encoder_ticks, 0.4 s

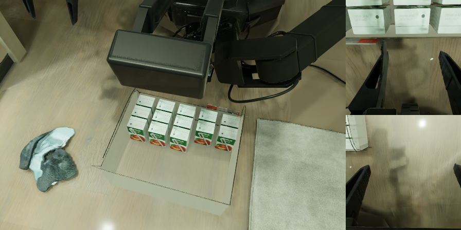R joints 0 0 -1 0 -2 3, 116 -338 367, 30 -3 -95, -5 -100 1, 101. L joints -65 133 -49 -68 63 -12, 100 -7 152, 17 0 -99, -5 -100 -1, 58. Camera 556 42 768, -50 -11 -86, -21 98 0
2051,2050,2035,2047,2023,2082,101,1307,3565,1495,1270,2770,1908,58

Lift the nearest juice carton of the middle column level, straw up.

2051,2050,2035,2047,2023,2082,101,1333,3565,1467,1287,2744,1920,58
